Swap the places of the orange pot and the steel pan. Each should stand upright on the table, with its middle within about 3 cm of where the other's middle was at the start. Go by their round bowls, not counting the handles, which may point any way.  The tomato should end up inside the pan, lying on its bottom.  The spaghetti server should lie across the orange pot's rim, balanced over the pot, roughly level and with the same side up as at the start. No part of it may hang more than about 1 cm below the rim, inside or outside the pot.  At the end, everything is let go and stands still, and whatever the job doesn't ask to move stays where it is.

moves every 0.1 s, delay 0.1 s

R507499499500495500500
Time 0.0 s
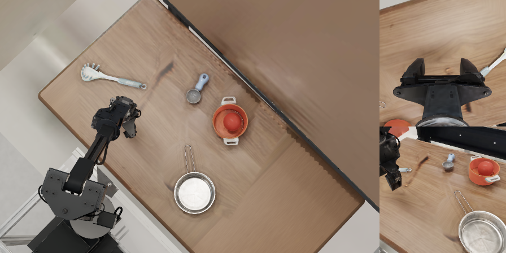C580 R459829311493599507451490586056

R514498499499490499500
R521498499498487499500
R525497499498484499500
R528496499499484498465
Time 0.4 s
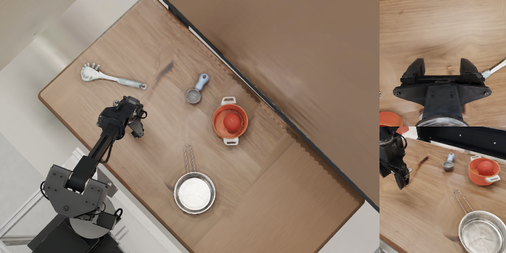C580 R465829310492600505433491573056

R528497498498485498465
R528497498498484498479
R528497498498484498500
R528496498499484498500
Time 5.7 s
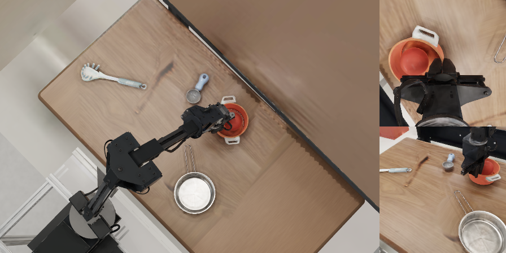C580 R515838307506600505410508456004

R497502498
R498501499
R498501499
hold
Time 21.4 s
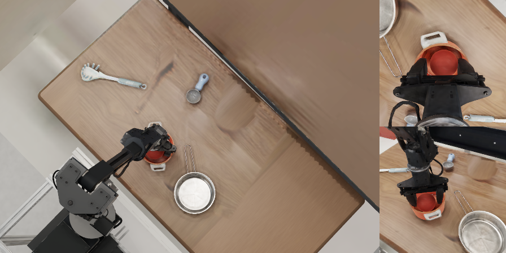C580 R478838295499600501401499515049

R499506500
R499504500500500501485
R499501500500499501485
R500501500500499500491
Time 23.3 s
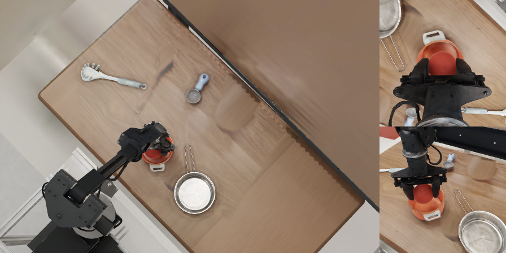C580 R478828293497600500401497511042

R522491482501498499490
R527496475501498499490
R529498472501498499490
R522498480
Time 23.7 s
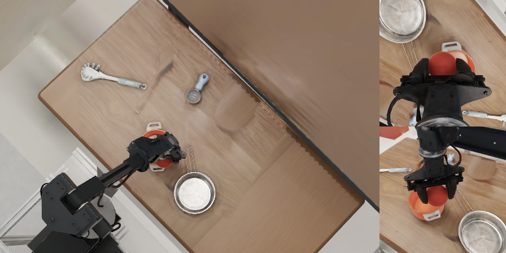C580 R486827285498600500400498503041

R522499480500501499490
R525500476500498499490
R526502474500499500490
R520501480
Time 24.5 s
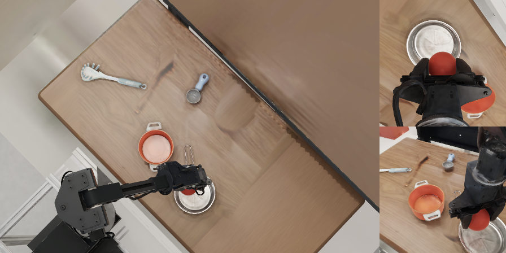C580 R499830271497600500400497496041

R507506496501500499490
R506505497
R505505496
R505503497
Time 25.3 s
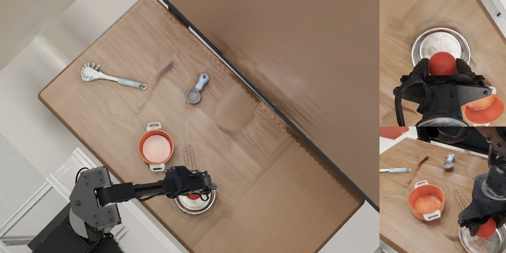C580 R501835270498600501400498495041

R502500499
R503499499
R503498499
R502499499
R502499499
R501499499
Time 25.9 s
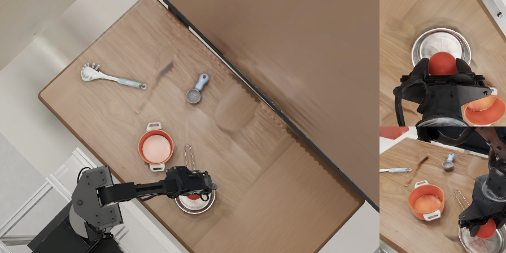C580 R501835270498600501400498496041

hold
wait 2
R500504499
R500507499
R500506499
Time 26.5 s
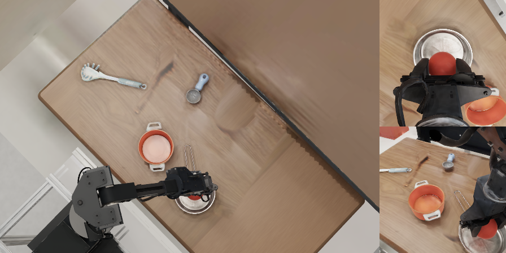C580 R502836270499600501400499496041

R499506500
R499507500
R499508500
R499506500
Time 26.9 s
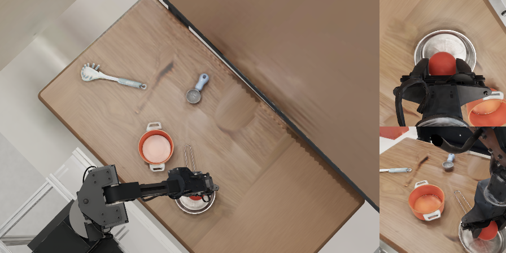C580 R503838270500600501400500496041

R498506500
R498507500
R497505500499500501514
R497503499499499501513
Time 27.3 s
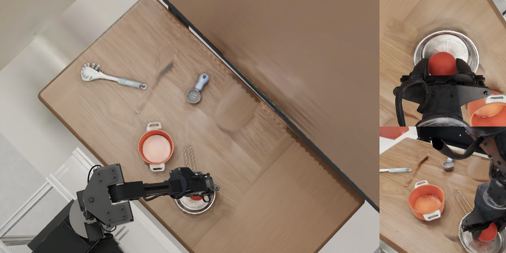C580 R503840270500600501400500496044

R498502500500499501509
R498502500
R497502499
R497501500
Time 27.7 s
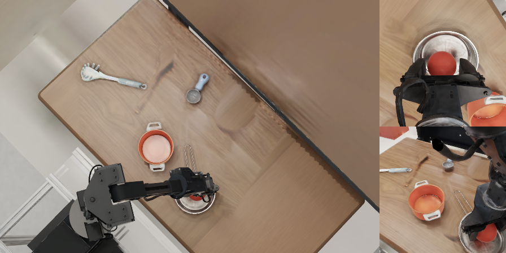C580 R502840270499600501400499496053

R498501500
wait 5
R501493500
R502486500
R503478501
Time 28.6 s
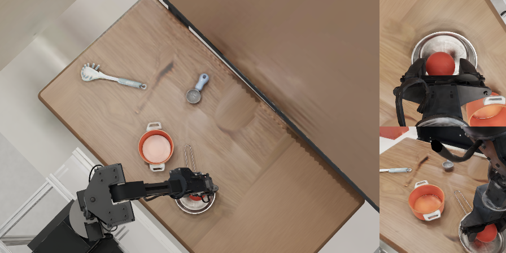C580 R501838270497600501400497496053

R505470501
R507471504
R506474506500499497500
R502482512500497498485
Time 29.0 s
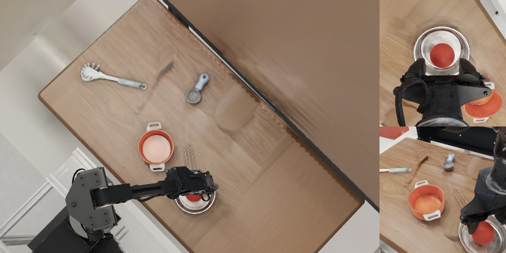C580 R501829271496600502400496497050

R501487517500496497485
R499492526499494498492
R499495529499494498500
R498497527500494499500
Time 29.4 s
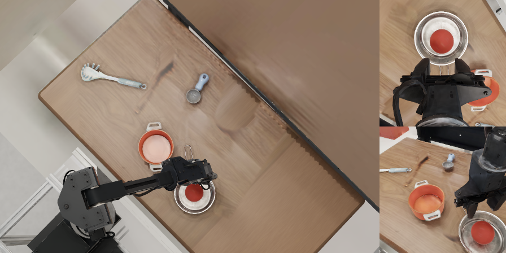C580 R500827279498600502400498492039

R499497517500496499500
R499501512500496499500
R499504512500497499500
R500505512499497499500
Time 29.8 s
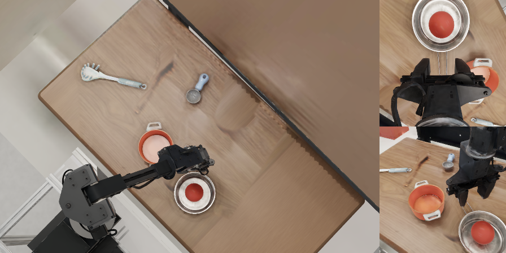C580 R499828283497600501401497488039

R501503508
R502503505
R504504503
R503505503
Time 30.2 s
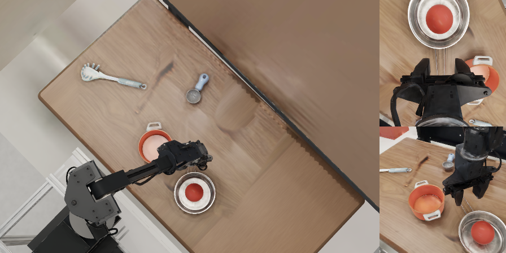C580 R499830285497600501401497487039

R502506503
R502506503
R501503502
R501500502
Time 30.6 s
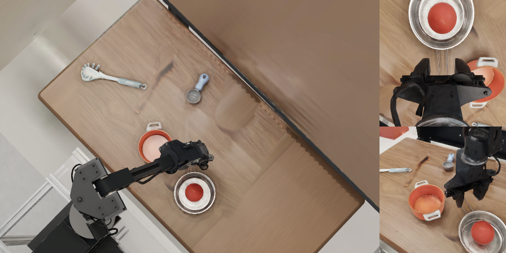C580 R499832285497600501401498487039

R502499503
R502499502
R502499502
R502499502
R501499502
hold
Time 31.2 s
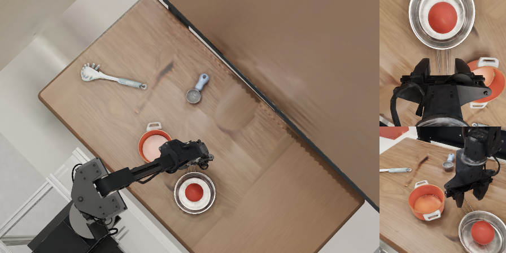C580 R499832285498600501401498487039

hold
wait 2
R498504500
R497508499
R498511500
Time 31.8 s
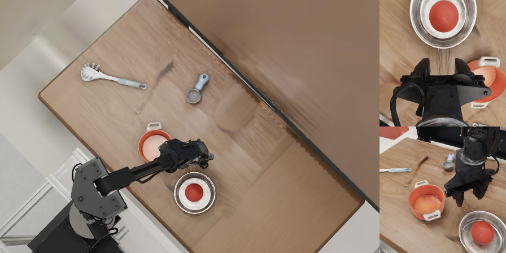C580 R500833286500600501401500486039

R497513499
R497510499
R498508499
R498508499
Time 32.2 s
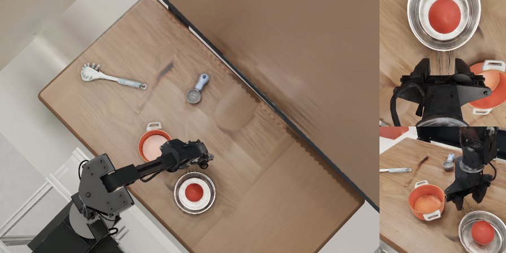C580 R500837286500600501401500486039

R497509498
R498508499
R498507499
R498507499
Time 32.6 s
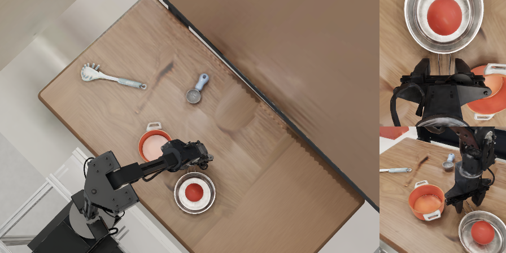C580 R500840286500600501401500486039

R498505499500500501461
R498503499500500502461
R498501499500500501476
R498501499500500501482
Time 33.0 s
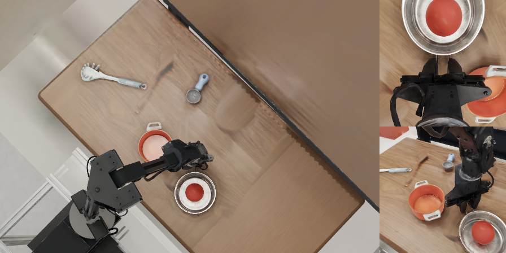C580 R500841286499600501401499486019

R498501499500500501482
R499501498500500501482
hold
R498501499
hold
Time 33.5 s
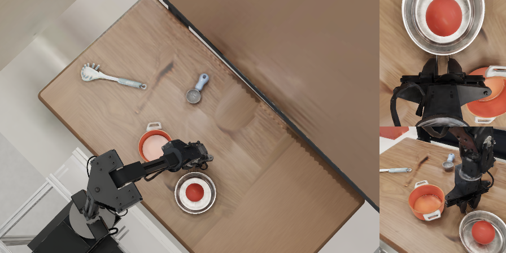C580 R500841286499600501401499485019

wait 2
R500494500500498500490
R500486501500496500490
R503484507500489499490
R507484513501483498490
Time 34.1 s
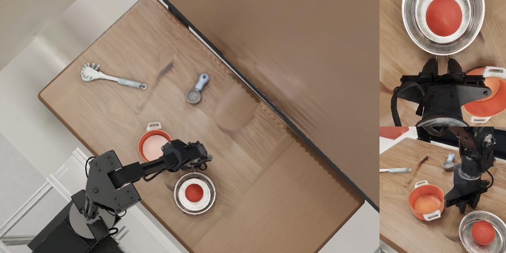C580 R498839285496600499402496479019

R507488518502482498490
R509489521502482497490
R509492521501481498490
R508494522501480498490
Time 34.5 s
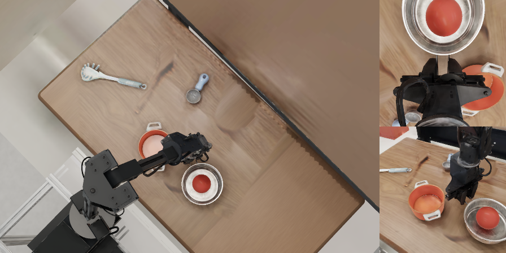C580 R500836291497600500411497454019

R508496522501480498490
R507497522501480499490
R508496522501479498490
R508496521501480498490
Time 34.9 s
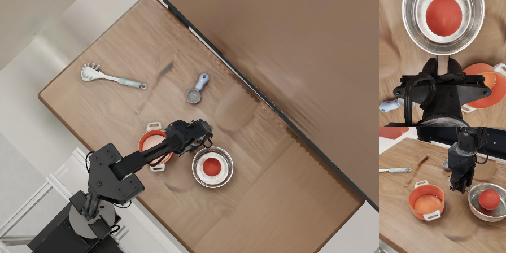C580 R502836299496600501428498431019

R507496521500480498490
R507496522500480498490
R508496522501480498490
R508496521501481498490
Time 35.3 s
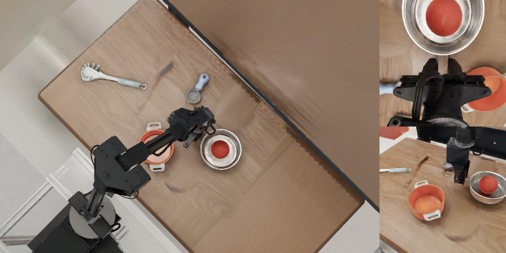C580 R505836307496600500452498412019

R507498520501482498490
R507500519501482498490
R505498513500489498490
R505500510500492498490
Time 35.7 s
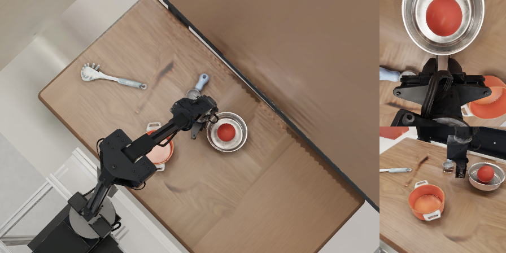C580 R506838311496600499470498405019

R505502509501490498490
R505503509501490498490
R504502508501492497490
R504501507501495497490
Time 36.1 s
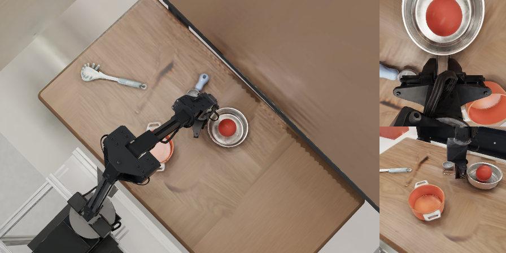C580 R506840312496600498480497402019

R503500506501497498490
R502502505
R502504505
R502503504
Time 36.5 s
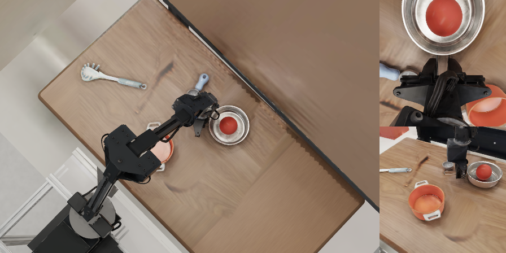C580 R507840313497600499481499402019

R501503503
R501502503500499499520
R501501503500499499520
R501501503500499499516
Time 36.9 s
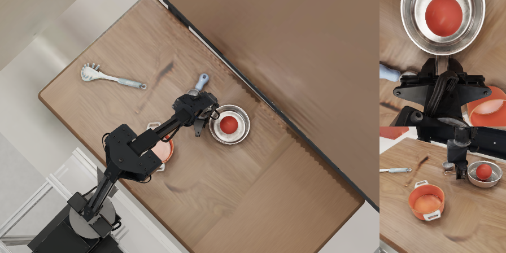C580 R506842313496600498481498402036

R502497504
R502498502
R502498502
R502499502
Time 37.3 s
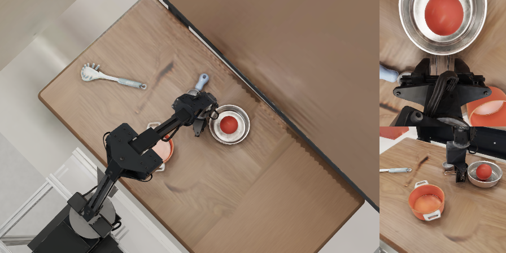C580 R506842313497600498482498402038

R501499501
R501499501
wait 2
R501493501
R501486502
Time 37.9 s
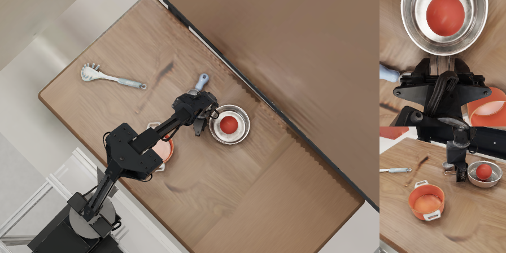C580 R507841314497600499482498402038

R502479502
R502474502
R497476499500506500500
R492479495499511500500
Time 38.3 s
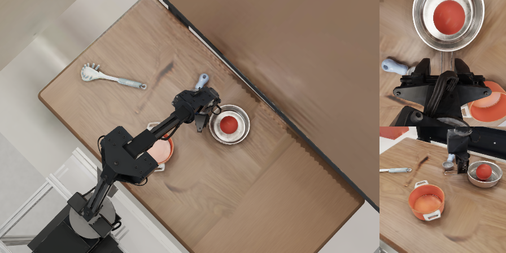C580 R508833315498600500479499402038

R483484489498515501492
R476488485497517502492
R470492482497518503495
R469493482497518502500
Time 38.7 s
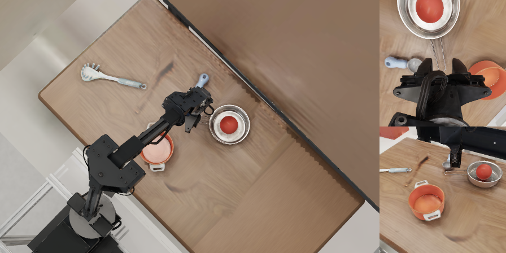C580 R500827311498600498456497410031

R471496483497517502500
R475498485498514502500
R480500487498510502500
R485504490499509502500
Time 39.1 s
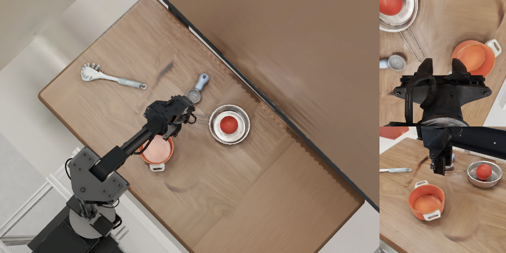C580 R490826304495600494438492422031

R487507492499509502500
R489508494499508502500
R493507496499505502500
R495508497500503502500
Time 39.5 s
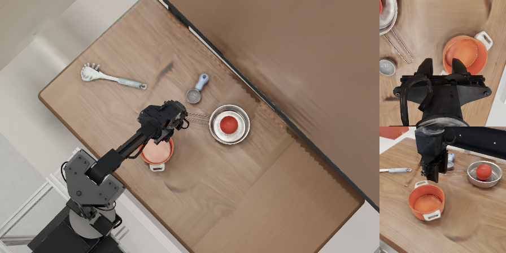C580 R488828303494600494433491426031

R496509498
R497509497
R496511497498502502500
R496509497499502502500
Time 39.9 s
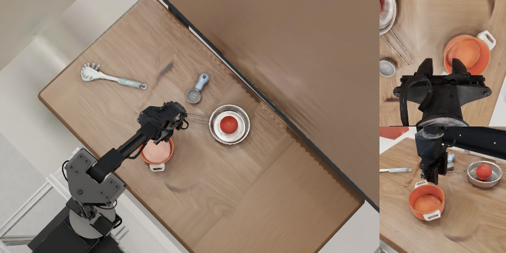C580 R488830303495600495432493427031

R496506496
R496503497
R497502497
R497502497
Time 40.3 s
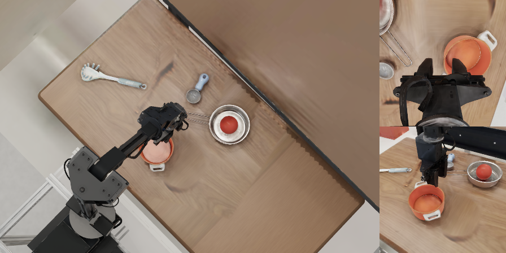C580 R488831303494600495432492427031

R497503497
R498502497
R499501499
R499501499
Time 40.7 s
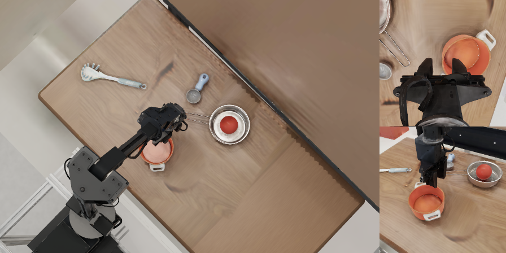C580 R487832303493600495431491428031

hold
R498504498
R496508498
R497510498
R499509500
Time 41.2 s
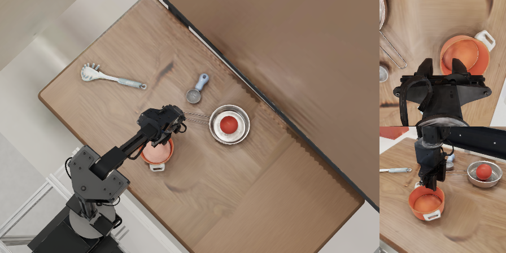C580 R486834302493600494431491428031

R499508501
R499508500
R499507500
R499506501
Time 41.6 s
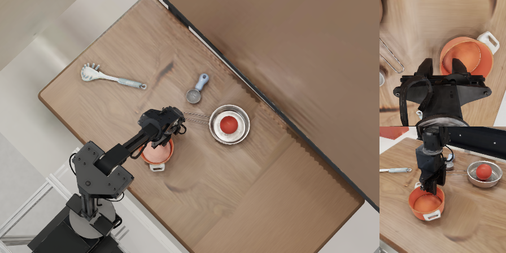C580 R486837302493600494431491428031

R499506501
R500504501500500500470
R500502500500500500470
R499500500500500500484
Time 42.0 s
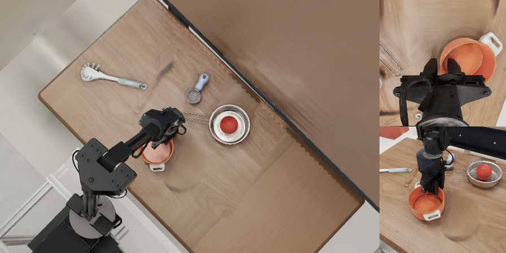C580 R486839302493600494431491428004

hold
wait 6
R500494501
R501487501
R506484496
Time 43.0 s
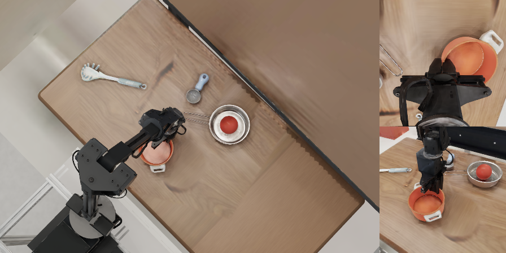C580 R486838302492600494431490428004

R512484491
R521489481
R527492474
R529494471
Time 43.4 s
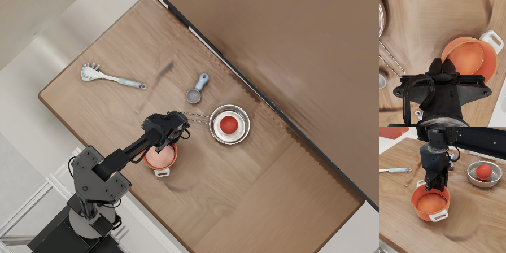C580 R491834297492600495432491427004

R520495480
R520496479
R525496475
R528497471
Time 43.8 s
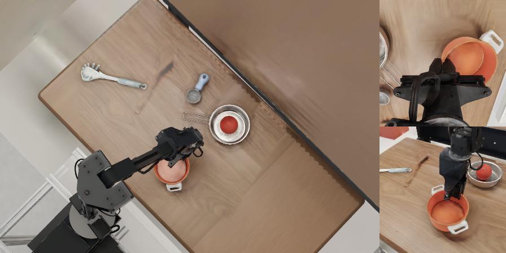C580 R498834288491599495432490427004

R522497478
R519498481
R518501483
R517501483
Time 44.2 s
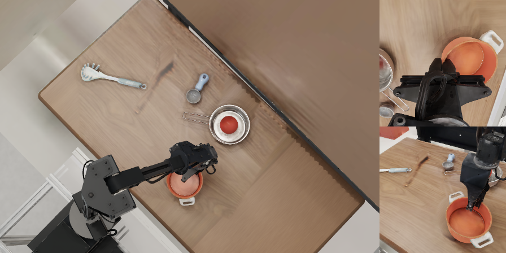C580 R505834281492600496431492428004

R512500488
R510502492
R509504494
R508505493
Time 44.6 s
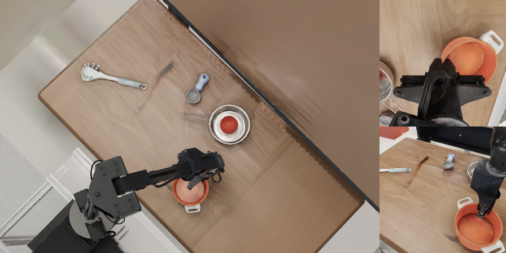C580 R506836277490599495431490428004

R509504493
R508503496
R506503497
R506503498
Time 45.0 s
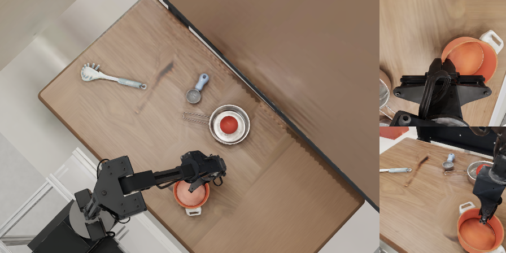C580 R507838277490599495431490429004

R505504498
R505502498
R505502497
R505501497499500499527
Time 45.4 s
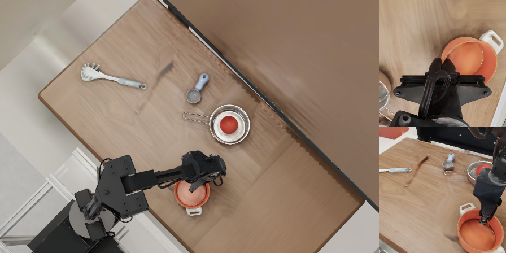C580 R507839277490599495431490429004

R505501497499500499527
R504500498500500499519
R505499498
R504499499
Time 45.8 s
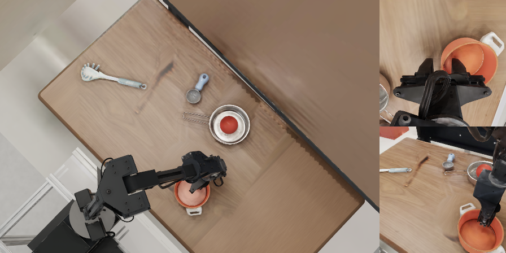C580 R508839276491599495431490429030

R503499499
hold
hold
hold
